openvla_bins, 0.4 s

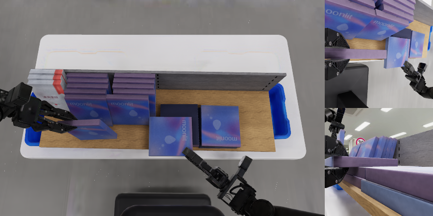R 87 159 854, -76 -62 20, 1 30 95, 19. L -285 51 753, 71 30 64, -2 91 -41, 18. Camera 1002, 0 -30 -95

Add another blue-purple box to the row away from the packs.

127 125 119 129 128 126 0 128 128 128 128 128 128 0
